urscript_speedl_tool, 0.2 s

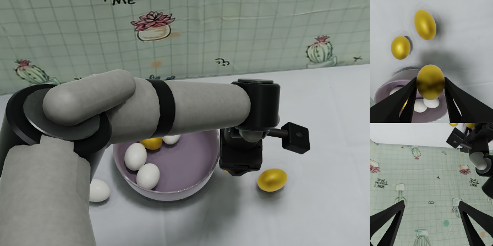R 274 448 315, -18 60 78, -98 -3 -21, 89. L 93 734 386, 0 100 0, -6 0 -100, 43. Camera 848, 0 84 54, 100 0 0

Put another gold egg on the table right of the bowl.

speedl(in_tool([0.000, 0.000, 0.000, 0.00, 0.00, 0.00]), a=5) # right
rq_move(3) # right
speedl(in_tool([0.065, 0.024, 0.174, -0.01, 0.00, 0.01]), a=5) # left
rq_move(255) # left
